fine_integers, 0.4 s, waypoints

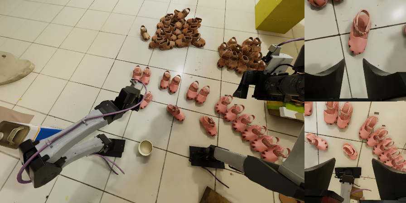R 267 -361 315, 46 -3 -89, -3 -100 2, 87. L 263 144 122, 61 -20 -77, -34 -94 -2, 41. Camera 57 4 728, 34 7 -94, 9 -100 -4
26708,-36071,31485,30288,-339,7472,8700,26284,14432,12163,28164,-4956,10304,4128

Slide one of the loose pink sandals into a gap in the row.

26714,-36071,31498,30284,-337,7482,8700,24854,14707,11763,26696,-7727,9906,3832
